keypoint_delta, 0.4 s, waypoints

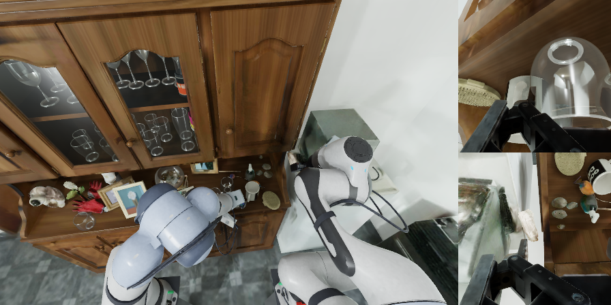R 289 667 489, -3 88 48, -100 1 -7, 88. L 13 1009 548, 29 79 54, -87 0 49, 73. Camera 1069, -2 75 66, 100 3 0

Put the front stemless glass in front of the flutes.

L497359449488494489428494559
